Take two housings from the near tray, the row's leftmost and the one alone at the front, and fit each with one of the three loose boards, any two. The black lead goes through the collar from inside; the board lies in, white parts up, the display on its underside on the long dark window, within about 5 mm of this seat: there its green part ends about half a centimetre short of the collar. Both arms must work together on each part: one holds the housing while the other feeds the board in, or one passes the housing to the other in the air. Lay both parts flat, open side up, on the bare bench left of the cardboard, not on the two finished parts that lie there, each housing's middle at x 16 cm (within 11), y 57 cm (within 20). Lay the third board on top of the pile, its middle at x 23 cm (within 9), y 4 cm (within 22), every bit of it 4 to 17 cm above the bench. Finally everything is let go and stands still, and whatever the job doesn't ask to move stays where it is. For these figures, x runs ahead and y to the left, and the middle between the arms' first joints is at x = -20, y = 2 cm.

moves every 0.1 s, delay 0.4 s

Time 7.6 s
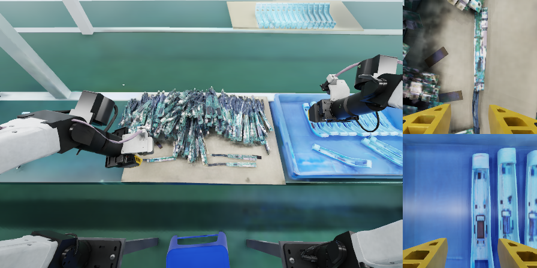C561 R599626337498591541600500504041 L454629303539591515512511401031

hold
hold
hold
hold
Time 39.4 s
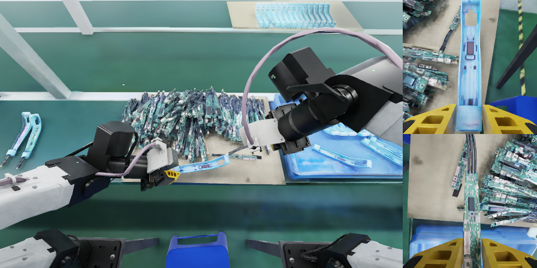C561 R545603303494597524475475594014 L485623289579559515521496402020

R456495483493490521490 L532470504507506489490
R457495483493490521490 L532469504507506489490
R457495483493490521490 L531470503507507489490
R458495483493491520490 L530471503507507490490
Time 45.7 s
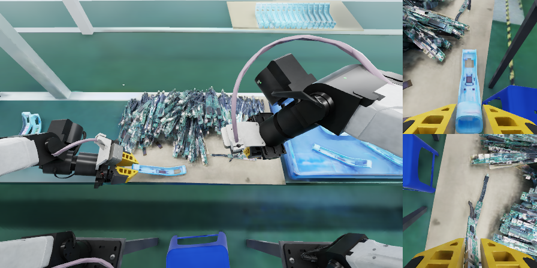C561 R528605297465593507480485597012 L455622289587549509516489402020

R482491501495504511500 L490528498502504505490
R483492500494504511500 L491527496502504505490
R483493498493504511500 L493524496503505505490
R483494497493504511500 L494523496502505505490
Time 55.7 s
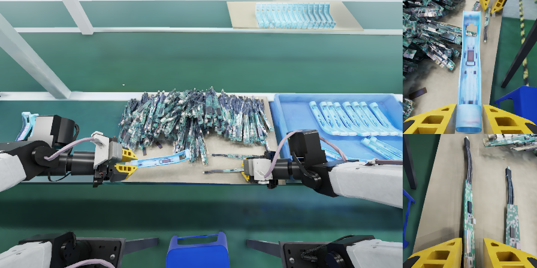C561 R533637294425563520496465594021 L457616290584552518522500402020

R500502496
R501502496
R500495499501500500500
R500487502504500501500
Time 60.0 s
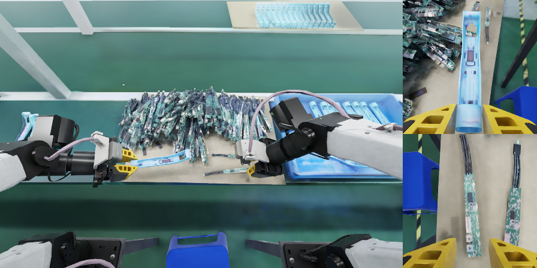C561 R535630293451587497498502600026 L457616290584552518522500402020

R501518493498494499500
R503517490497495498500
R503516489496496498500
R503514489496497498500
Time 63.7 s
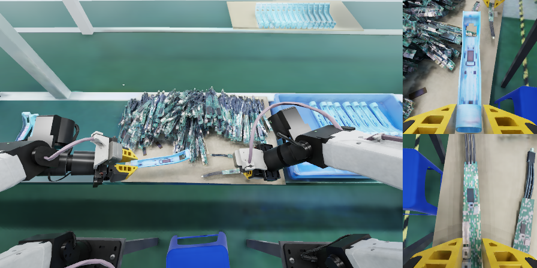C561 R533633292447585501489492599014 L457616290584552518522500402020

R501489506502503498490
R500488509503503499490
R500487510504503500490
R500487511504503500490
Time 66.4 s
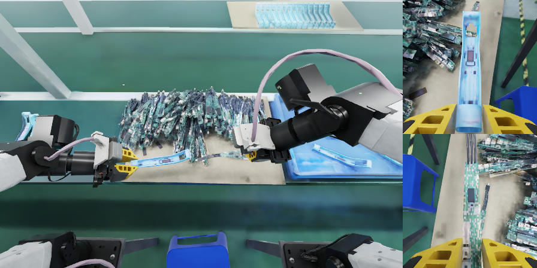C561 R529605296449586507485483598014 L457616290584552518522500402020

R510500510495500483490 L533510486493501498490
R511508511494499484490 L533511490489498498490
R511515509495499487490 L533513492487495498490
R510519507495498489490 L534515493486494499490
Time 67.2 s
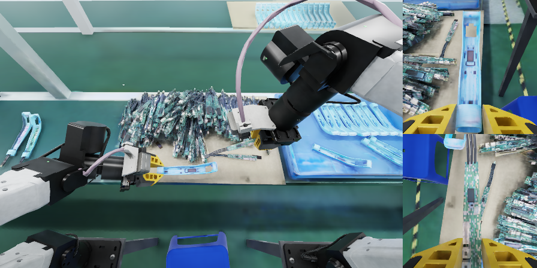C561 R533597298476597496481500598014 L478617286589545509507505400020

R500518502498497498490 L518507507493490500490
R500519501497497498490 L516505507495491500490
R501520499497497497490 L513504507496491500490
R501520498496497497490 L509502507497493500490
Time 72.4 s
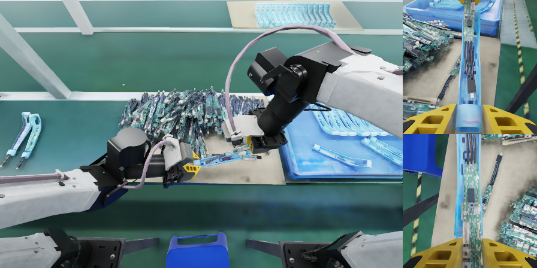C561 R533608300479597493478502597014 L499617292591537520523496403020

R489514488495500503490
R487515488494501504490
R484515487494500505490 L500497500
R481514486494500506490 L501495499
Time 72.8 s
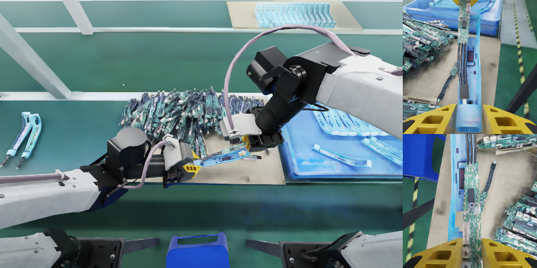C561 R530608301475597494477500597014 L499617292591537520523496403020

R481512485494500506490 L502494498502502498490
R486510487494501504490 L500498498
R489509491495501503490
R489509491495501503490
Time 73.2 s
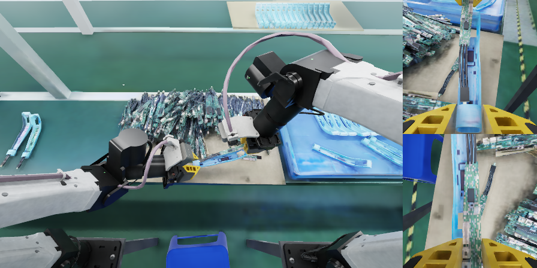C561 R528611301472596495477499597014 L499618292590539521524496403020

R489508493496501503490
R488508494496502503490
R488508495497502503490
R490507495497502502490
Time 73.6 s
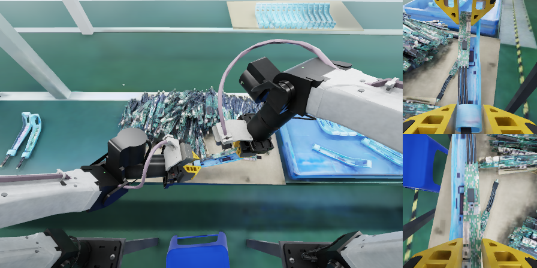C561 R524612299468594493477500597014 L499617292591537519522496403020

R493506495496502501490
R495505496496502501490
R495505496497502501490
R495505496497502501490
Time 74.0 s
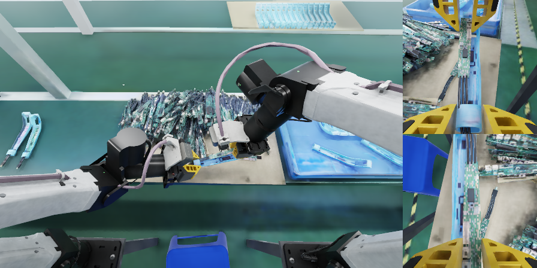C561 R522613299465593493476499597014 L499617292591537520523497403020

R496505496497502500490
R497504497
R498503498
R500502498
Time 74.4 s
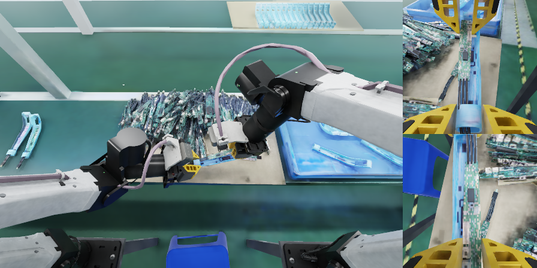C561 R521613298464593492477500597014 L499617292591537520523497403020

R500502499
hold
hold
hold
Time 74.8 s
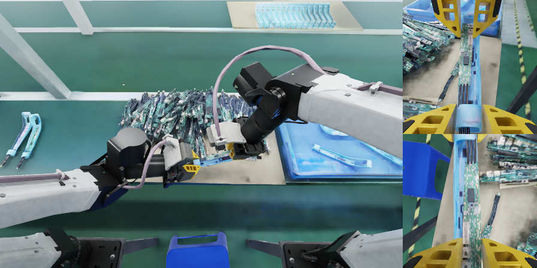C561 R520614298464593490478502598014 L499617292591537520523497403020

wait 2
R502503498
R503505496499499499490
R503505495
R501505495499499500490
R500506495499499501490
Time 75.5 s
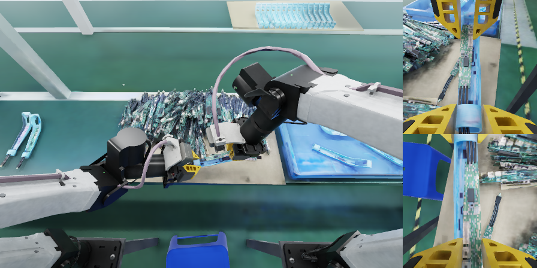C561 R520614297464593490479502598014 L499617292591537520523497403020

R497505496500499503490
R495504497500499504490 L501497502
R496501497500499503490 L502496502
R497499496 L503495501
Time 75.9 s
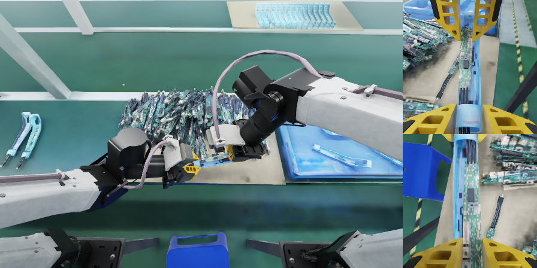C561 R520616297463592489479503598014 L499618291591538519522496403020

R498499496 L503495500
R498499496 L503495500
R499499496 L502496500
R499499496 L502496500
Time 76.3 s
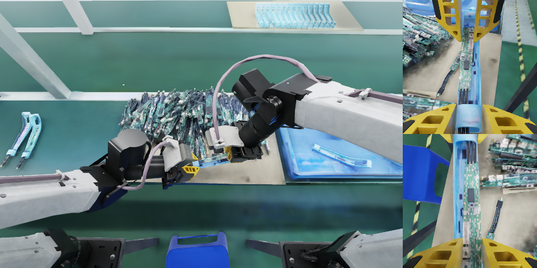C561 R519617297461591490478501598014 L498619292590539520524496403020

R500499496 L502496500
R500499497 L502496500
R500500498 L502497501
L501498502
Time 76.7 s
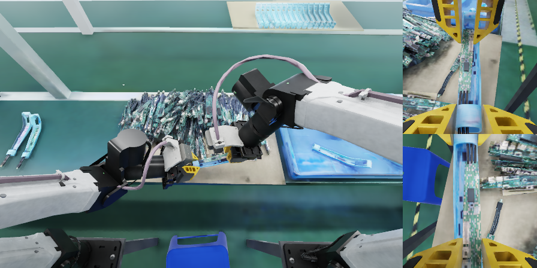C561 R519617297460591490478501598014 L498619292590539520524496403020

L501498502
L501498502
L501498502
L501498502
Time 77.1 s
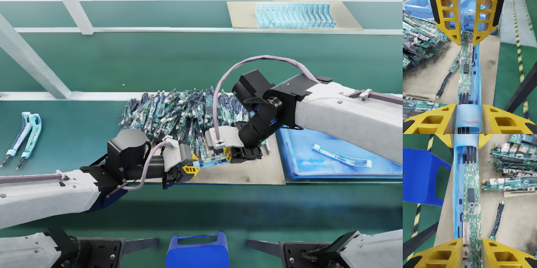C561 R518617296459591489478502598014 L499618291590538519523496403020

L501498502
L501498502
L500498502
L500498502
R501500498 L500499502
R500500496 L500499502
R500500495 L500499502
R499501495 L499500502
L497504500
L497504500
L497503500
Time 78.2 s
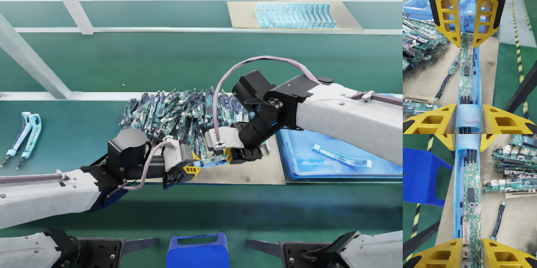C561 R518617295459591489477501597014 L499617291591537519522497402020

L497503500
L497503500
L498503500
L498503500
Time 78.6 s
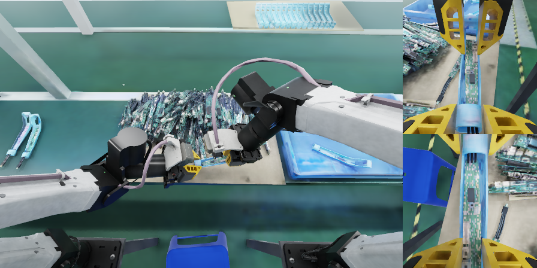C561 R518617295459591489477501597014 L500617292591536519522497402020

L498503499
L498503499
L498503499
L498503499
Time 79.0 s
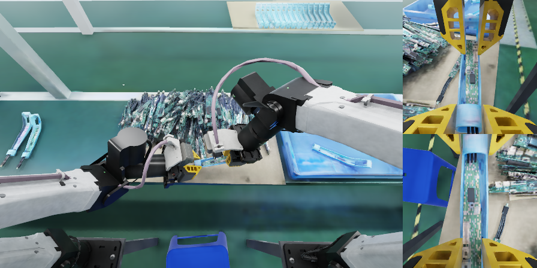C561 R518617294459591489478502597014 L500617291591536519522497402020

L498503499
L499503499
R501500502 L499503499
R502499503500501500490 L499503499
R503499503 L498503499
R504499503 L498503499
R504499503 L499503499
R504499503 L499503499
R503499503 L499503499
R503499503 L499503500
R503499503 L499503500
R502499502 L499503499
R502499502 L500503499
R501499502 L500502499
R500498502
R500498502
R500498502
R499498501
R499498501
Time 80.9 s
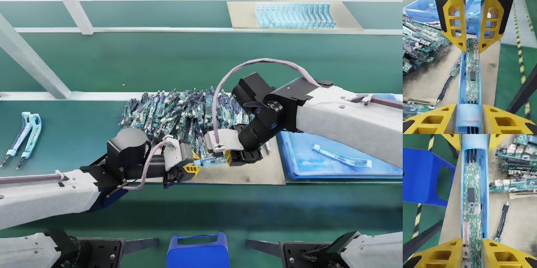C561 R518617295460591489478502598014 L499617292591537520523497403020

R499498501
R499498501
R499498501
R499498501500500500514
R499498501500500500510
R499498501501500501507
R498498502
R499498501
hold
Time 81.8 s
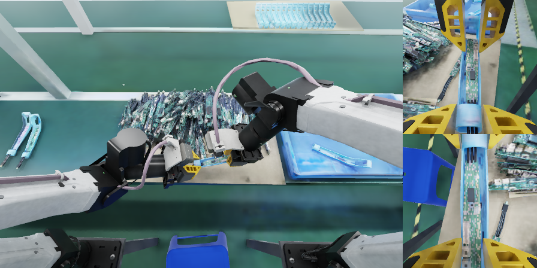C561 R518617295460591489478502598020 L499617292591537520523497403020

R497493504502500501500
R495486507503500502500
R493476509504499503500
R493470509505499503500
R496463509505501504500
R499458509505502504500
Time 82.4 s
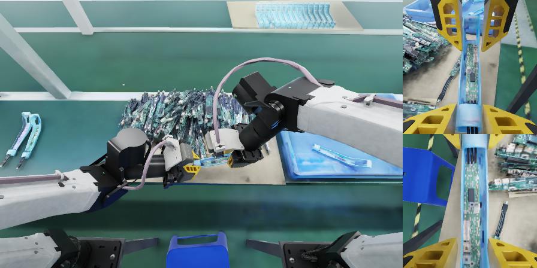C561 R518616296459591490478500598024 L499617291591537520522497403020

R500470507504502503500
R512477504501505501523 L495495504501499499490
R525482500497508499523 L490489508503497498490
R522485501498507499511 L490488507503497498490
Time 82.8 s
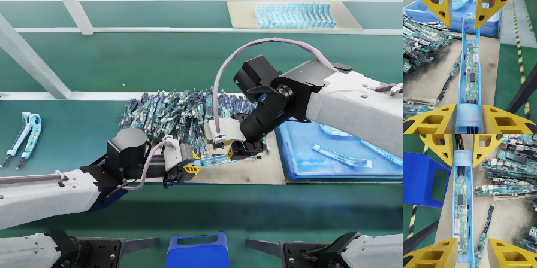C561 R517607297457590493478497598024 L499617291591537520522497403020

R524488501499507500500 L485482508504497498490
R530495497497507499500 L480478508505497498490
R530499497497507499500 L481478508506497497490
R529503496497505499500 L478474508507497497490
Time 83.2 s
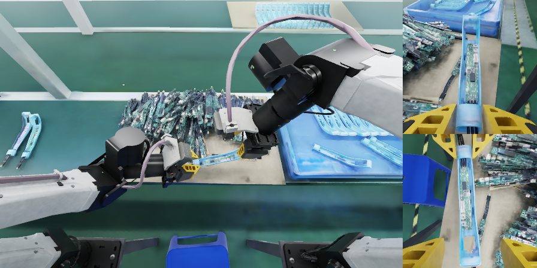C561 R523599298457590496484497599046 L498616292591536521523497403020

R529506495497505499500 L472475509506497498490
R529508496497504499500 L470472510507496498490
R532507496497505500500 L467474507506499499490
R536507497497505500500 L464477504504501501490
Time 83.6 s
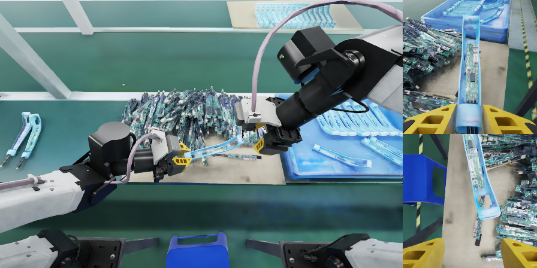C561 R533595299458591499494498600046 L492611295590534526528499404020

R527507497497504501500 L474477504506502500490
R527507496498503501500 L478472505509504499490
R531508495497504501500 L474474504507505500490
R524507495497503502500 L479478504507504500490
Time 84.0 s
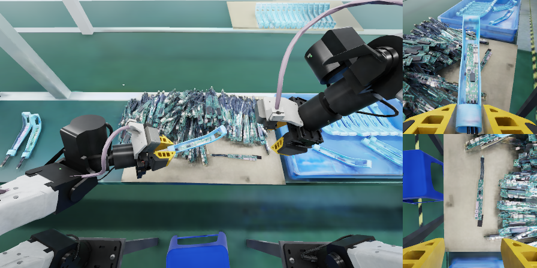C561 R544595299459591502502499600046 L480607298588536531534498406020

R523509495497502502500 L476474503512503499490
R525511493496503502500 L470474499511501499490
R523511493496503502500 L472476500511500499490
R522512494497503503500 L471476502512497500490
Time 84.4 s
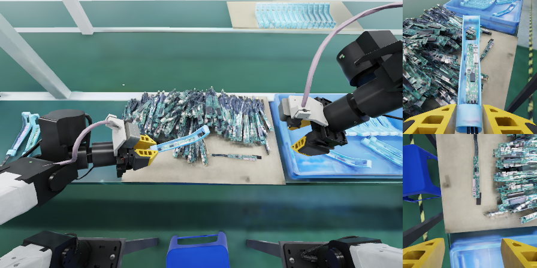C561 R556596300460592505510499599046 L470606298587539530535493407020

R524515494497503503500 L466479501510493500490
R521515494496502503500 L468482501509493501490
R522517496496502503500 L467483502509491501490
R525520497496503504500 L463485503508488502490
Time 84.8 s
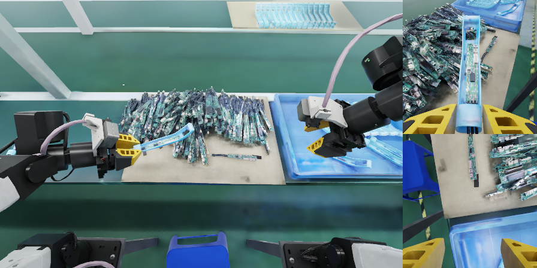C561 R566597299461592506516500599046 L460604297586539533539493408020

R520520497495502504500 L470486503507490502490
R522523499496502504500 L469486504507489503490
R526524502497503504500 L465487504506487503490
R519522501496503504500 L472487504506490503490
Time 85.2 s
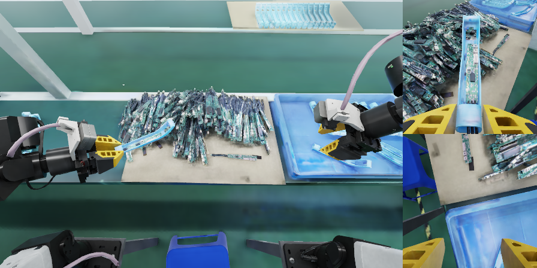C561 R575599299461592509522500597046 L448603296581540544551492414020

R520523502497503504500 L473488504506490503490
R525523503497504504500 L469490503505488502490
R520521501497503504500 L476490503505490502490
R522522503498502503500 L476493503504490502490
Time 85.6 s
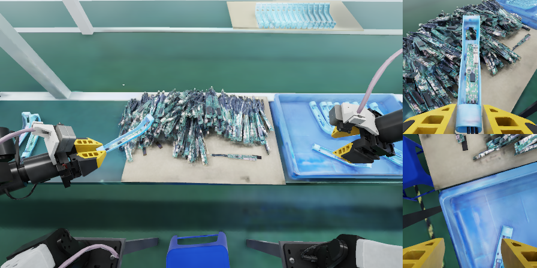C561 R585603299461592510528502596046 L437603296572541556564492424020

R527522505499503503500 L473497504502487501490
R521520504498503503500 L479497503502490501490
R522518506499502502500 L480505503499489499490
R525516509501502501500 L477513504496486498490
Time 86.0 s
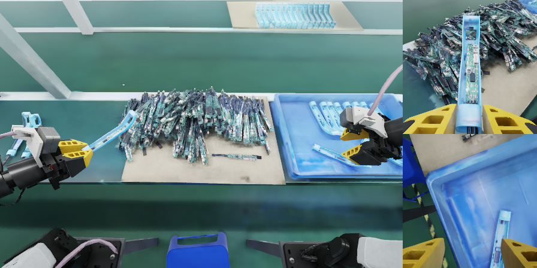C561 R594608299461591511534503594046 L428604296563542566574493433020

R530518509501503501500 L472521507494482497490
R528520507500503501500 L471526509491480495490
R523519506 L471531511489479493490
R520519505500501501500 L471533513488478492490
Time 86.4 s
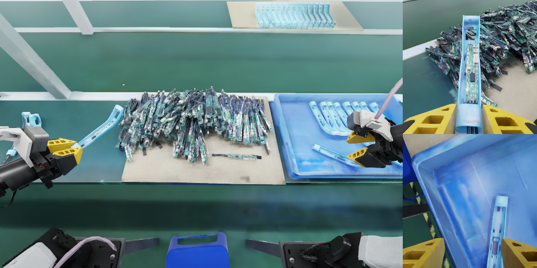C561 R601612300460591512538504593046 L420604298554541574582497442020

R512515504 L480525508489483492490
R509515503499501501500 L480525508490482492490
R509516504 L475526512492481495490
R508516503 L481523509492485495490
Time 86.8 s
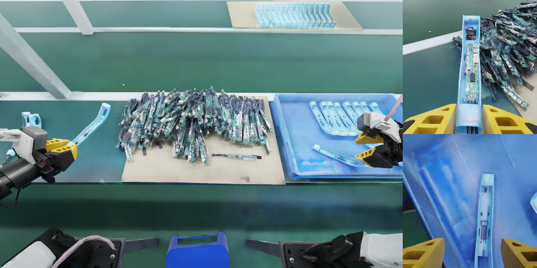C561 R610617301461591515542503591046 L411611303539542582590498457020

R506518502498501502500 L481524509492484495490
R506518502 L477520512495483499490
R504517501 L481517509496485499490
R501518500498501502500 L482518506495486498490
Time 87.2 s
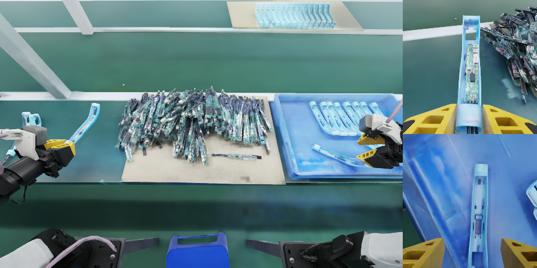C561 R614620302461591516543502590046 L402619308525547585597491476020

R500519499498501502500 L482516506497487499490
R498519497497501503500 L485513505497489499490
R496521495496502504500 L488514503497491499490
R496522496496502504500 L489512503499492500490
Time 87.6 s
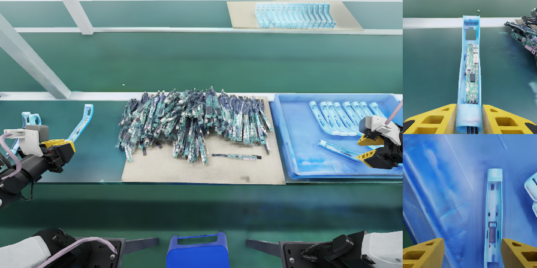C561 R616621303463591518544500590046 L396624311513548587599493489020

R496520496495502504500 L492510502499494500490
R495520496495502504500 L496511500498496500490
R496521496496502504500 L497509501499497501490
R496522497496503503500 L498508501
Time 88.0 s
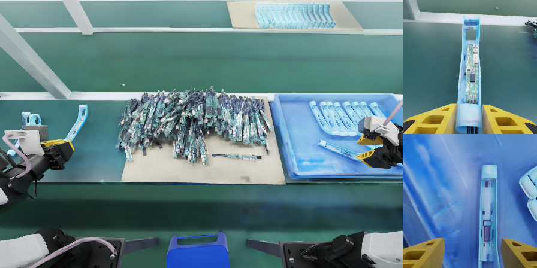C561 R617623304464591520544498590046 L391627313506548588600494496020

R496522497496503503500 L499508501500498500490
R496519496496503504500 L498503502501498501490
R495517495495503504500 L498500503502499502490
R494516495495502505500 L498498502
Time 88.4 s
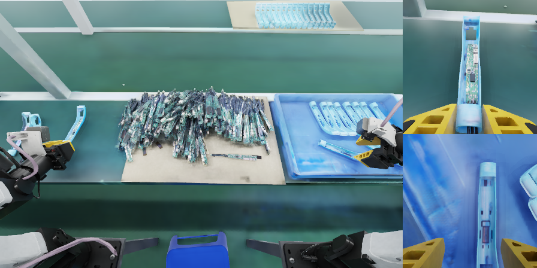C561 R617625305465591521544497590046 L390630314503547588600495499020

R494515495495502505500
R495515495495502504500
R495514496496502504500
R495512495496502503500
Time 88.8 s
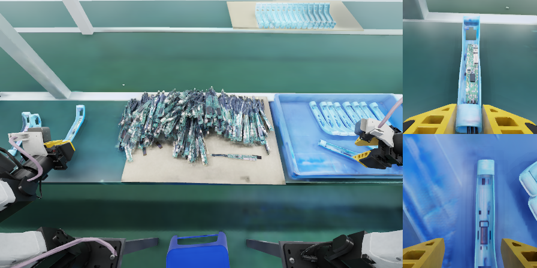C561 R618626305465591521545496589046 L389630315501545589600498499020

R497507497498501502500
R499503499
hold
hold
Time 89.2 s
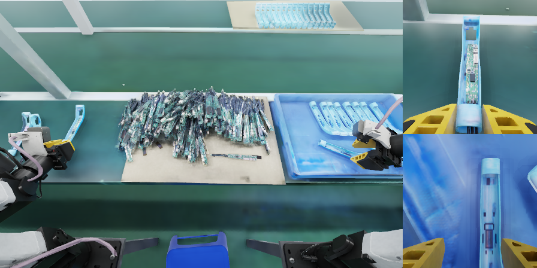C561 R617629304463591519546500589046 L389630315501545589600498500020

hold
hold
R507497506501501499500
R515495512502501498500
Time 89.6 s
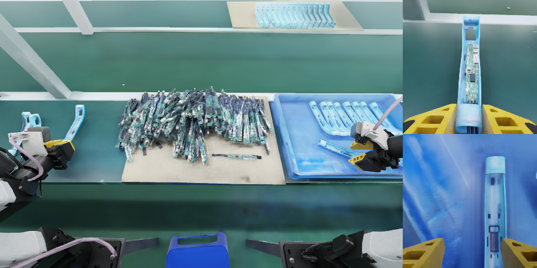C561 R616630303462591518546501589046 L389630315501545589600498500020

R522494516502501498500
R527492518503500498500
R519492512
R508498505501498500500
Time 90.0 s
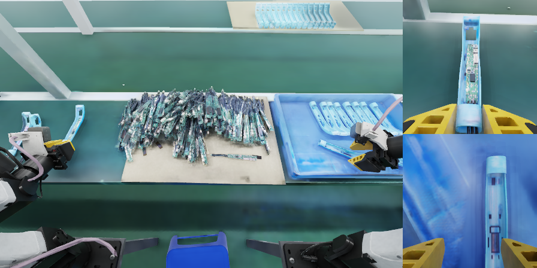C561 R616630304462591518546502589046 L389630315501545589600498500020

R501501500500497500500
R499503499500497501500
R498504498499496501500
R499505499500497500500
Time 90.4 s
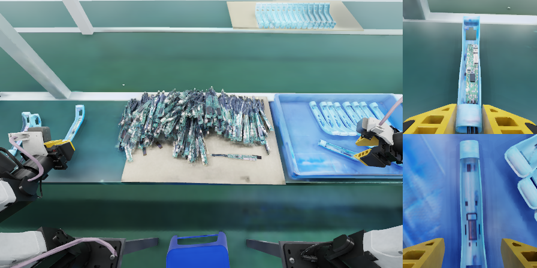C561 R623631307463591519549501587046 L389630315501545589600498500020

R501506500501497499500
R502506501502497499500
R502508502502497499500
R501506501501497499500
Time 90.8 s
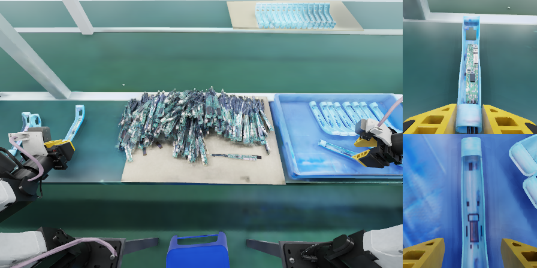C561 R622633307461591517548503588046 L389630315501545589600498500020

R500503500
hold
hold
hold
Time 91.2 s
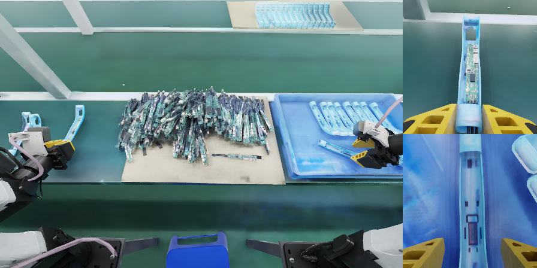C561 R623635307462591518547503588046 L389630315501545589600498500020

R498505497500498501500 L503513497497500497490
R496510495498499502500 L507526493493500494490
R497513496498499501500 L506530494494500494490
R500512499 L503525497497500497490
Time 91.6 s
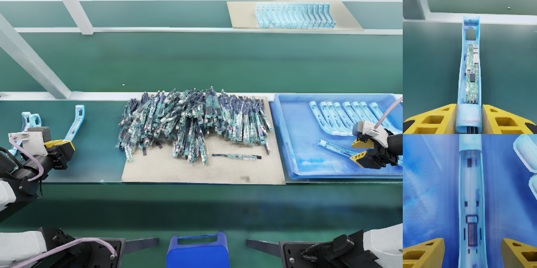C561 R623635307462591518547502588046 L389630315501545589600498500020

R502507502501500499500 L501521498498499498490
R504503503502500498500 L501520497498499498490
R502501502 L501519496497499498490
L501518496497498498490
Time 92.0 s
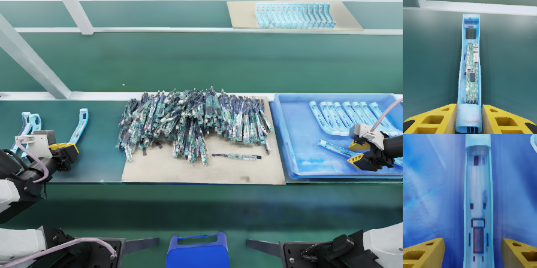C561 R622638306460590516546504589046 L390635314502547588600496500020

R501500501500500499470 L500513497498498499490
R501500500500500499470 L499508498499498500490
R500500499499500500486 L499508497498498499523
R500500499499500500493 L499508497497498499523
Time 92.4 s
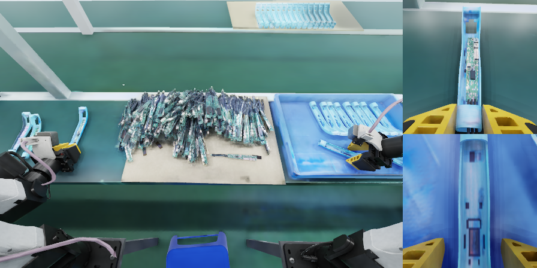C561 R622639307461590518546502589046 L389638315502544590600498499020

R500500499499500500493 L499507497497498499515
R500500499499500500493 L499505498
L500505498
L500505499
